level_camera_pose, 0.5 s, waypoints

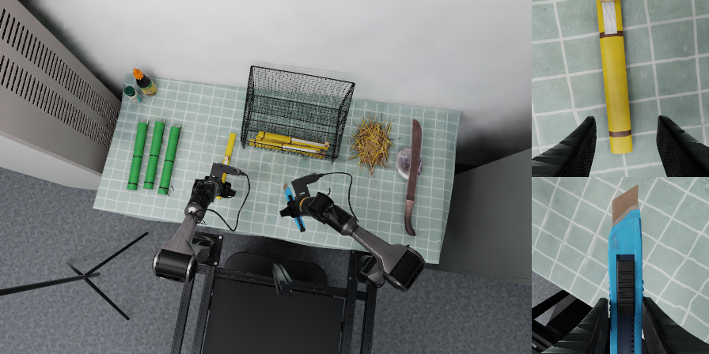R 95 1152 119, -24 97 9, 92 20 34, 24. L -169 1238 204, 6 97 24, 95 1 -30, 44. Camera 1308, 0 98 19, 100 0 0
R524788280476597509592520534024 L458809301506597524595501470044

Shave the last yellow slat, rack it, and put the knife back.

R524788280476597509592520534000 L454822295503599516597500478044
